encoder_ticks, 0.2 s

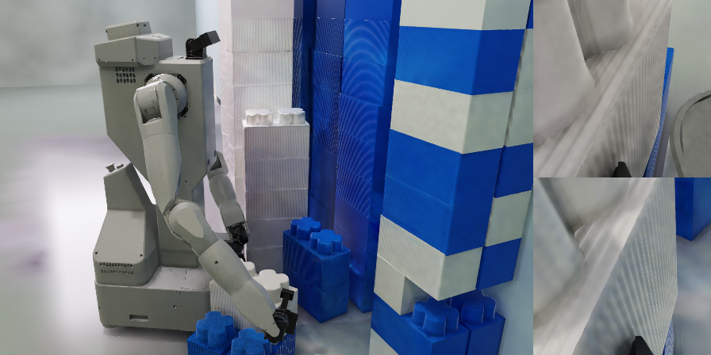R joints -17 -33 22 30 -18 34 88, 456 -386 256, 6 90 -43, 98 -14 -17, 0. L joints 6 24 -68 -79 1 -13 29, 219 -172 270, -10 -92 -37, -99 13 -6, 0. Camera 532 -1753 1268, -9 93 -34, 100 10 0
1851,1669,2294,2391,1845,2440,3049,0,2121,2322,1269,1145,2059,1899,2381,0

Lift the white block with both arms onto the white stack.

1871,1659,2293,2423,1852,2429,3036,0,2126,2317,1271,1145,2061,1898,2389,0
